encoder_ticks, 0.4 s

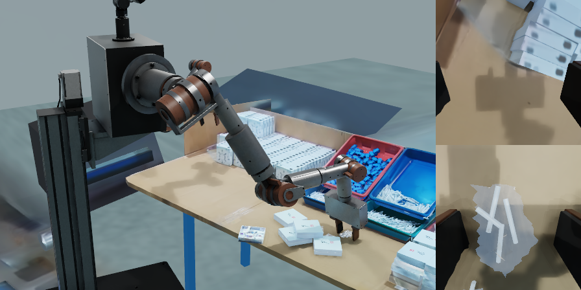R joints -64 71 94 -65 20 80 -15, 723 -395 16, 22 5 -97, 26 -97 1, 59. L joints -113 -106 74 -120 24 120 -26, 569 459 192, 26 2 -96, 64 -75 16, 72. Torso joints 581. Base. Camera -326 -1639 910, 38 86 -34, 91 -41 0
1319,2857,3119,1310,2273,2961,1882,59,763,839,2890,683,2319,3418,1749,72,581,0,0,2048

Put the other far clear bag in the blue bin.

1319,2857,3119,1311,2273,2961,1882,46,763,839,2890,683,2319,3418,1749,71,581,0,0,2048
